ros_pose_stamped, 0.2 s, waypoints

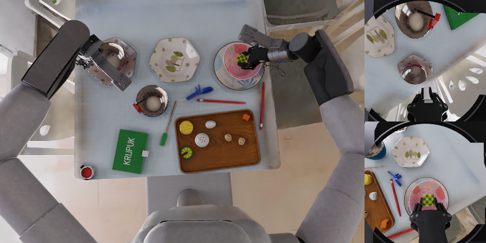R 563 -222 90, 24 45 -86, 89 -46 0, 38. L 562 307 159, 20 20 -96, -71 71 0, 18. Camera 201 25 1012, 15 -1 -99, -6 -100 0
right_pose: {position: {x: 0.5634, y: -0.2218, z: 0.0905}, orientation: {x: -0.824, y: -0.501, z: -0.227, w: 0.135}}
right_gripper: {position: 0.0376}
left_pose: {position: {x: 0.5621, y: 0.3069, z: 0.1587}, orientation: {x: -0.380, y: 0.914, z: 0.054, w: 0.133}}
left_gripper: {position: 0.0180}

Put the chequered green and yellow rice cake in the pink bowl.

right_pose: {position: {x: 0.5632, y: -0.2212, z: 0.0674}, orientation: {x: -0.825, y: -0.500, z: -0.227, w: 0.136}}
right_gripper: {position: 0.0000}
left_gripper: {position: 0.0182}
